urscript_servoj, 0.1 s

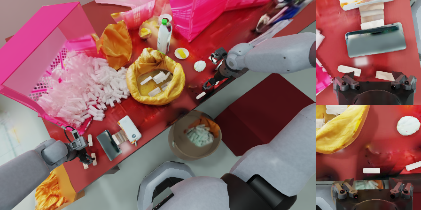R joints -81 -45 1 104 125 -29 -14, 356 -511 153, 17 0 -98, -1 -100 0, 85. L joints 120 65 -45 -100 -64 9 22, 457 197 54, 7 -14 -99, -99 12 -9, 89. Camera 173 -32 907, 31 -23 -92, -59 -81 0
servoj([-1.4197, -0.7858, 0.0218, 1.8152, 2.1733, -0.5026, -0.2456]) # right
rq_move(15) # right
servoj([2.1023, 1.1352, -0.7916, -1.7403, -1.1090, 0.1547, 0.3821]) # left
rq_move(2) # left

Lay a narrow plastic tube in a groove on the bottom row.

rq_move(14) # right
servoj([2.0658, 1.1274, -0.7306, -1.7357, -1.0241, 0.1665, 0.4758]) # left
rq_move(1) # left
